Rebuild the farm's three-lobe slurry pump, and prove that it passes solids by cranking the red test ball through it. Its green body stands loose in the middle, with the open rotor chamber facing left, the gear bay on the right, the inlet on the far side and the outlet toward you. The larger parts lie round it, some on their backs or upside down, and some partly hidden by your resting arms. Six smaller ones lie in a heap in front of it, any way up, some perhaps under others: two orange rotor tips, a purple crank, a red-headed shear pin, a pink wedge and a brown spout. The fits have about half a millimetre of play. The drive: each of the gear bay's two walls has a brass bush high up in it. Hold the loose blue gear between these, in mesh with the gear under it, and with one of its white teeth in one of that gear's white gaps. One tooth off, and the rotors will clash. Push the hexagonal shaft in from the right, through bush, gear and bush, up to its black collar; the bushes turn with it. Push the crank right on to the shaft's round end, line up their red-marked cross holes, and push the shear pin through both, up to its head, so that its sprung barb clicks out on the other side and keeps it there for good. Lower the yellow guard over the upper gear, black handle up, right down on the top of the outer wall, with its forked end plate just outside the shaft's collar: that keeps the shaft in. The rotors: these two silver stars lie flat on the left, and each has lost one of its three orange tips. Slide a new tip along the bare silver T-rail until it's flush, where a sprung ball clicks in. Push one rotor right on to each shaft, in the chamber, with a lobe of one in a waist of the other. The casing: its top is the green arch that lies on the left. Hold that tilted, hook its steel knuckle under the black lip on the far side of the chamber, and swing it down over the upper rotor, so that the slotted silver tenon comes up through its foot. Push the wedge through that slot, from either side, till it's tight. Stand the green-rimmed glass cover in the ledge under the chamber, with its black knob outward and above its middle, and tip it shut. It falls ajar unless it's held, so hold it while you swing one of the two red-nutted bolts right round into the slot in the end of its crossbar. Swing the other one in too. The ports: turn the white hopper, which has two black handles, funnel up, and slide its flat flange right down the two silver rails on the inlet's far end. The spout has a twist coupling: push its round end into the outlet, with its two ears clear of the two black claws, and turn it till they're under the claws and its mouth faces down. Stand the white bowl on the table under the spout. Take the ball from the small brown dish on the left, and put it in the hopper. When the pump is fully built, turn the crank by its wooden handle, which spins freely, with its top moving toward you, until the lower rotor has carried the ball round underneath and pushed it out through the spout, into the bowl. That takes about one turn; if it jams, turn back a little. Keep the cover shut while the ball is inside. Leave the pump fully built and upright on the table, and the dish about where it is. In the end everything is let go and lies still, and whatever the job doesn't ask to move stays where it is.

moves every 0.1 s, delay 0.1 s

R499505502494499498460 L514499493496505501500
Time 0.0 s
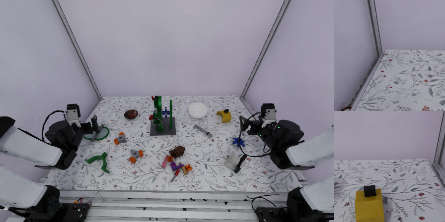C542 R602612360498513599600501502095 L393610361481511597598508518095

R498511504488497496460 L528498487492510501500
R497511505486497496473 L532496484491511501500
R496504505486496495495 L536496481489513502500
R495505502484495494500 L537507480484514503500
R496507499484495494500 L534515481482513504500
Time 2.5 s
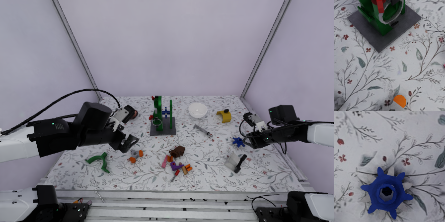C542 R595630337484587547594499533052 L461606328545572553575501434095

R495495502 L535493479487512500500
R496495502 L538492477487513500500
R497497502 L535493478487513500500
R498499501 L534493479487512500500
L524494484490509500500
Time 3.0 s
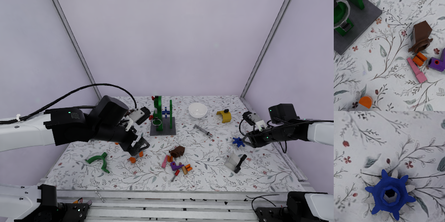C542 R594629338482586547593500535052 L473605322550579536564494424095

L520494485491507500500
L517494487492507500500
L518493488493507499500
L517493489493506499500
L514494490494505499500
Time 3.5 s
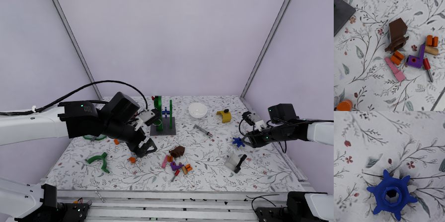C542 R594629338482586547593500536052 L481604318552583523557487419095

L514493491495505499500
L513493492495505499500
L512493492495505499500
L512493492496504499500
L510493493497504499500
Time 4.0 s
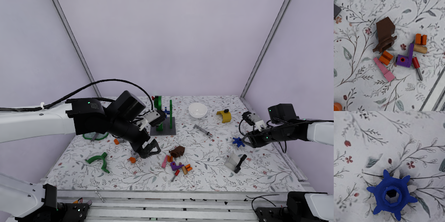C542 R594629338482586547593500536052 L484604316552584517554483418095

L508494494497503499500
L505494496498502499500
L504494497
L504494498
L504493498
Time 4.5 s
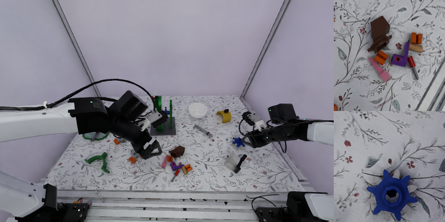C542 R594629338482586547593500536052 L485604315552584515553482417095

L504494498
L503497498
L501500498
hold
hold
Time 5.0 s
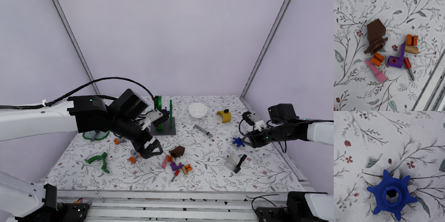C542 R594629338482586547593500536052 L486603314553584514552481416095

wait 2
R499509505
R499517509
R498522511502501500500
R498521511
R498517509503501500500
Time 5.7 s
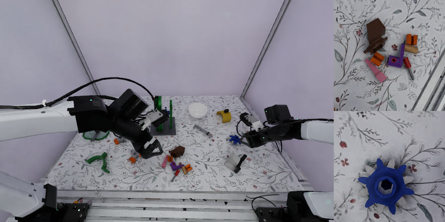C542 R593633340481587546593501537052 L486603314553584514552481416095

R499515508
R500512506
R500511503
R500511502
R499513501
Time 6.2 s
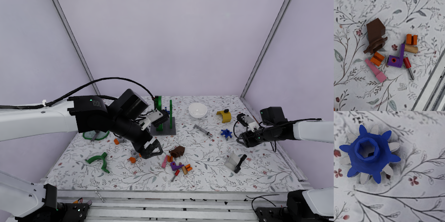C542 R592637344481586548593500537052 L486603314553584514552481416095

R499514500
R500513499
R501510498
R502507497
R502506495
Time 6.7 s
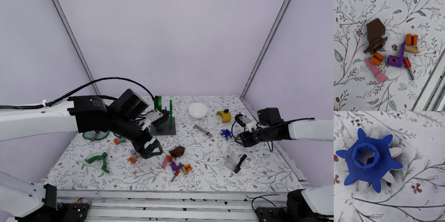C542 R591639345480585548593500538052 L486603314553584514552481416095

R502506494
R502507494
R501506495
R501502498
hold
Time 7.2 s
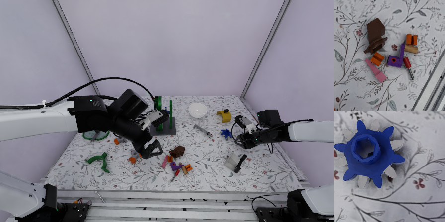C542 R591641344481586547593501536052 L486603314553584514552481416095

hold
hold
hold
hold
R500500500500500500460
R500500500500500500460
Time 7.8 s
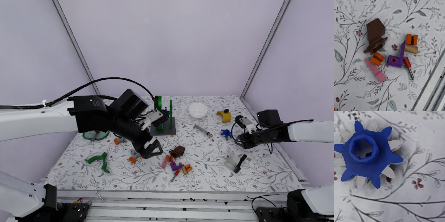C542 R592641344481586548593500536044 L486603314553584514552481416095

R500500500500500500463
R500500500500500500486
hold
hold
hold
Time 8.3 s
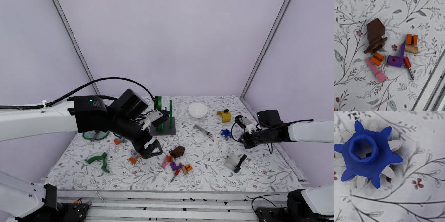C542 R592641344481586548593500536000 L486603314553584514552481416095

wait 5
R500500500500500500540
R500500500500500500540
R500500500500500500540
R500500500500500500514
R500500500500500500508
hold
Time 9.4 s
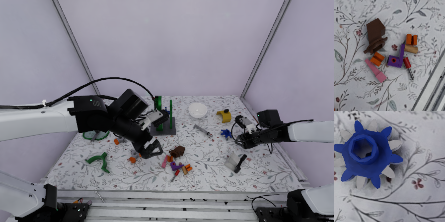C542 R592641344481586548593500536051 L486603314553584514552481416095

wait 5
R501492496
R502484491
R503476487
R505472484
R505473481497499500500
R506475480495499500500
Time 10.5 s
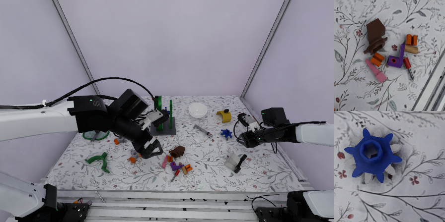C542 R592634342481584551593499536051 L486602314553584514552481416095

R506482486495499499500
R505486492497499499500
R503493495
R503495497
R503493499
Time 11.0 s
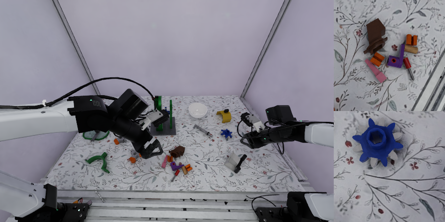C542 R593631338482586547593500536051 L486602314553584514552481416095

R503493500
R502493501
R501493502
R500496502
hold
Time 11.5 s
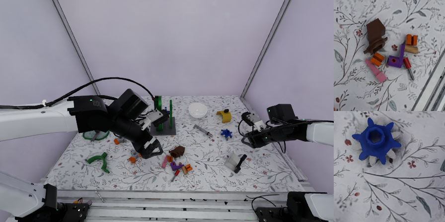C542 R593629338482587547593499536051 L486602314553584514552481416095

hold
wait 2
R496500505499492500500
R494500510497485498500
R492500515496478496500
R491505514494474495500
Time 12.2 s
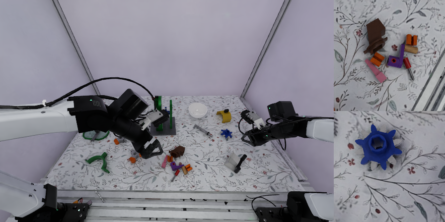C542 R593627340480587546590498543051 L486602314553584514552481416095

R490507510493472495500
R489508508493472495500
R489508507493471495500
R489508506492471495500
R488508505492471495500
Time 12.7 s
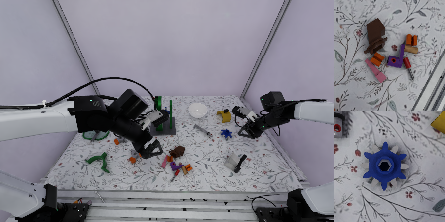C542 R590626349474590534571494571051 L486602314553584514552481416095

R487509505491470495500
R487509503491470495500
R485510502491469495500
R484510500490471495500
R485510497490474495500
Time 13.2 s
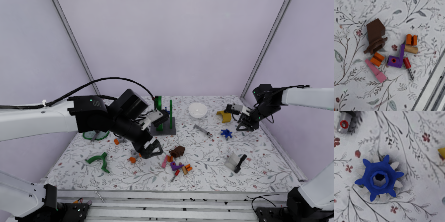C542 R589626356472593523547492588051 L486602314553584514552481416095

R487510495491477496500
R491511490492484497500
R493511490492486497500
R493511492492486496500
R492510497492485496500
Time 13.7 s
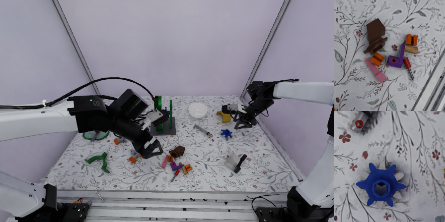C542 R586626358471595513526494596051 L486602314553584514552481416095

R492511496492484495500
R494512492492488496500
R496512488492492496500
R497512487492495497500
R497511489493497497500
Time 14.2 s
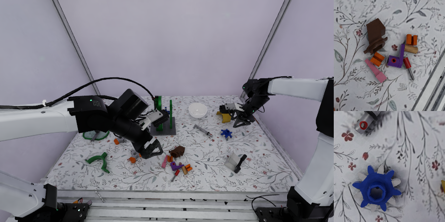C542 R585626360472596508514496599051 L486603314553584514552481416095

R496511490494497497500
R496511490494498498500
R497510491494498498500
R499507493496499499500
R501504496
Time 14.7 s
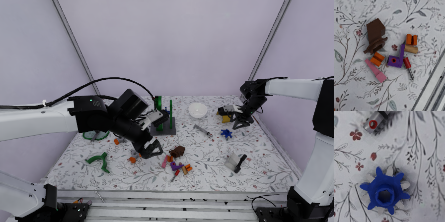C542 R584628358473596504512500599051 L486603314553584514552481416095

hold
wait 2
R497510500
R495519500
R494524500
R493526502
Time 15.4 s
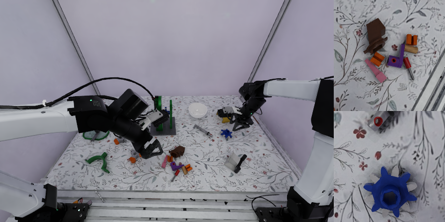C542 R583631356474597501511502599051 L486603314553584514552481416095

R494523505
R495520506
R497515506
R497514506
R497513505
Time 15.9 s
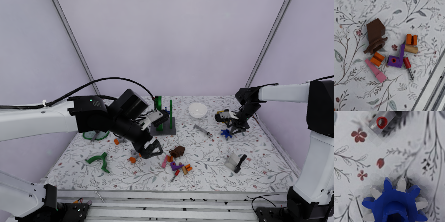C542 R582637357474597501509502600051 L486603314553584514552481416095

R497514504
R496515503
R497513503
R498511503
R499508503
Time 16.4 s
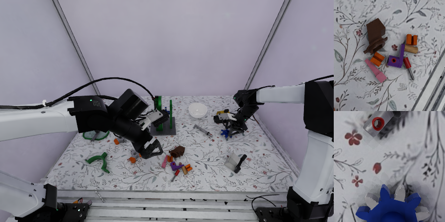C542 R581640357474597501509501600051 L486603314553584514552481416095

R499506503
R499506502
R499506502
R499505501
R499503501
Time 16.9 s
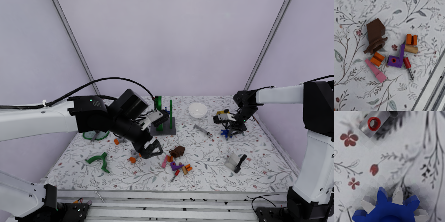C542 R581641358474596502511501599051 L486603314553584514552481416095

hold
hold
hold
hold
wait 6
R500501500501499500460
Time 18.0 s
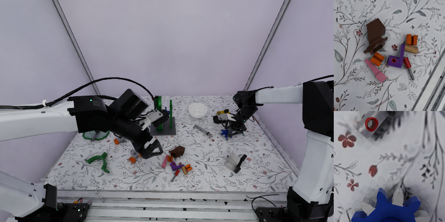C542 R581641358474596502512501599051 L486603314553584514552481416095

R500502500501499500460
R500502498499499499463
R501502498499499499479
R501501498499499499479
R501502498499499499479
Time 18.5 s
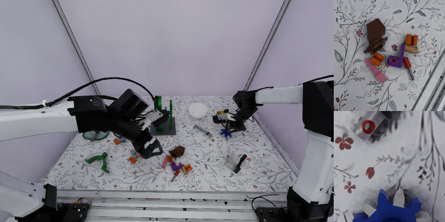C542 R580641358473596504512500599021 L486603314553584514552481416095

R501502498
R501502498
R501501498
R501501498
R501501498
R501501498
R501501498
R501501498
R501501498
R501501498
R501501498
R501501498
R501502498
R501487497 L507490503498494497460
R500472497 L513481506496487494460
R491459493502494503490 L519472509494482491460
R481445491506490507490 L525465512494479489478
R471438489511486512490 L525465514493477488484
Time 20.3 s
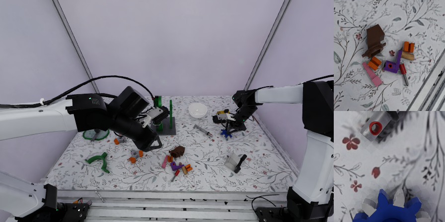C542 R579639356474597501509502600021 L490597316557581517560474424039

R462433488515483516490 L524468514492476489495
R457436485516481519490 L523469513492476489500
R456444480514480520490 L524467514492475489500
R456448481514480520490 L523467513492475489500
R456448483515480521490 L522468514492475490500
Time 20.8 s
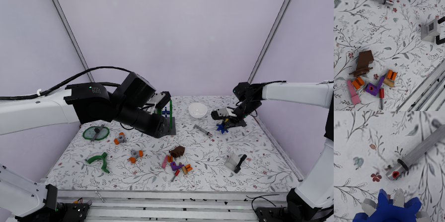C542 R566623351459591508490487599021 L499585319562574526573459445035

R455445485517479522490 L520470514492475491500
R454443485518479522490 L519471514492475491500
R454442485518479522490 L518472514491474491500
R454442484518479522490 L517472513491474491500
R456442484517480522490 L510481510494481494500
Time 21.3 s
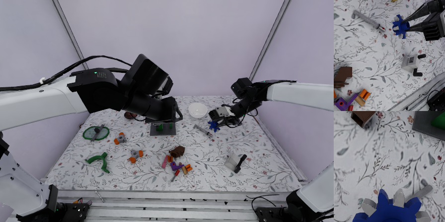C542 R551610345441580509472469591021 L508574323563569537578445470035

R458443484517480522490 L503491507496487498500
R468451488514484519490 L496500504498492501500
R468451487514484519490 L497500504499495501500
R467448487515484519490 L499498503500497501500
R471451488514486518490 L500498503
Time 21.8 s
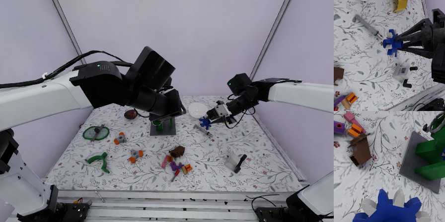C542 R540602342429570506464456582021 L509572324561568540579442480035

R470447487515485518490 L500498503
R473447488515486518490
R473447488514486518490
R479451491513488516490
R482451493512490515490
